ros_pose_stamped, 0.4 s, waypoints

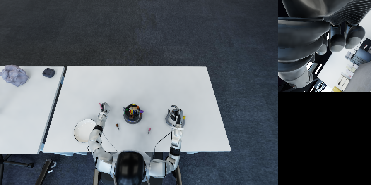R 353 -216 274, 50 85 19, 67 -51 54, 23, tips -40 76 128, -38 112 128, -32 75 77, -47 78 73, -57 81 60. L 410 287 20, 26 53 -80, 89 -45 -1, 26, tips 13 77 131, 11 117 130, 14 81 76, 29 84 75, 42 84 66. Camera -6 -28 1121, 48 2 -88, 8 -100 2
right_pose: {position: {x: 0.3526, y: -0.2163, z: 0.2736}, orientation: {x: -0.438, y: -0.461, z: -0.752, w: 0.175}}
right_gripper: {position: 0.0234}
right_thumb: {thumb_x: -0.0403, thumb_y: 0.0756, thumb_z: 0.1284}
right_index: {index_x: -0.0383, index_y: 0.1121, index_z: 0.1285}
right_middle: {middle_x: -0.0325, middle_y: 0.0754, middle_z: 0.0773}
right_ring: {ring_x: -0.0471, ring_y: 0.0778, ring_z: 0.0729}
right_little: {little_x: -0.0570, little_y: 0.0807, little_z: 0.0599}
left_pose: {position: {x: 0.4105, y: 0.2871, z: 0.0199}, orientation: {x: -0.809, y: -0.499, z: -0.263, w: 0.169}}
left_gripper: {position: 0.0261}
left_thumb: {thumb_x: 0.0134, thumb_y: 0.0773, thumb_z: 0.1312}
left_index: {index_x: 0.0112, index_y: 0.1166, index_z: 0.1301}
left_middle: {middle_x: 0.0139, middle_y: 0.0813, middle_z: 0.0764}
left_ring: {ring_x: 0.0291, ring_y: 0.0838, ring_z: 0.0747}
left_little: {little_x: 0.0424, little_y: 0.0844, little_z: 0.0662}

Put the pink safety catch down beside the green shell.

right_pose: {position: {x: 0.3527, y: -0.2162, z: 0.2738}, orientation: {x: -0.437, y: -0.460, z: -0.753, w: 0.175}}
right_gripper: {position: 0.0276}
right_thumb: {thumb_x: -0.0403, thumb_y: 0.0757, thumb_z: 0.1284}
right_index: {index_x: -0.0383, index_y: 0.1118, index_z: 0.1284}
right_middle: {middle_x: -0.0325, middle_y: 0.0754, middle_z: 0.0774}
left_pose: {position: {x: 0.4124, y: 0.2909, z: 0.0071}, orientation: {x: -0.809, y: -0.496, z: -0.264, w: 0.173}}
left_gripper: {position: 0.0214}
left_thumb: {thumb_x: 0.0136, thumb_y: 0.0779, thumb_z: 0.1310}
left_index: {index_x: 0.0113, index_y: 0.1157, index_z: 0.1299}
